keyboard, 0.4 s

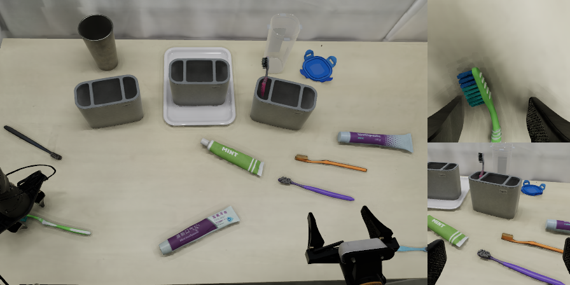R 273 690 171, -11 29 95, 99 -4 12, 99. L -385 864 214, 0 100 -1, 50 1 87, 50. Camera 879, 4 90 42, 100 -5 0

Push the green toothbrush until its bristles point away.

L> d36 r1 w45 e25
